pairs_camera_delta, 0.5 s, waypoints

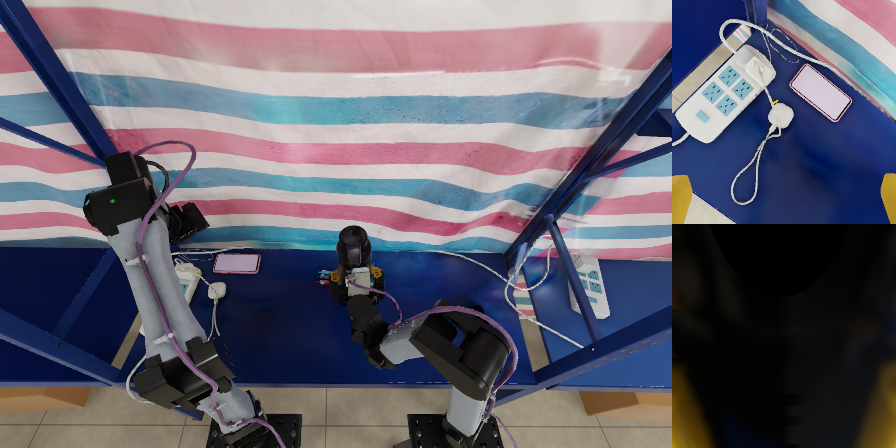R 53 132 860, -6 -69 72, 100 -9 -1, 90. L -341 29 658, -23 23 94, 78 -53 32, 93. Camera 876, 3 -62 -78

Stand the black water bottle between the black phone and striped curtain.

R: position x=+204 y=-56 z=-22 rotation rx=+7.3 ry=+19.7 rz=+34.6 grip=-19 | L: position x=+0 y=+0 z=+0 grip=+1
